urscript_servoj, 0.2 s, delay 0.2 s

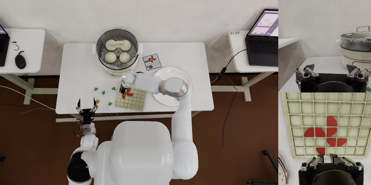R joints 18 86 -93 63 -106 33 18, 493 120 21, 5 31 -95, -99 16 0, 21. L joints 106 -77 -34 -120 -8 -4 -11, 380 319 194, 97 15 -18, 14 -99 -8, 90. Camera 49 -21 1396, 30 0 -95, 2 -100 1
servoj([0.3093, 1.4981, -1.6228, 1.1004, -1.8484, 0.5839, 0.3205]) # right
rq_move(196) # right
servoj([1.8478, -1.3452, -0.5851, -2.1024, -0.1425, -0.0766, -0.1951]) # left
rq_move(0) # left

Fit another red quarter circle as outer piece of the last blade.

servoj([0.3112, 1.5058, -1.6370, 1.0472, -1.8648, 0.5628, 0.3735]) # right
rq_move(233) # right
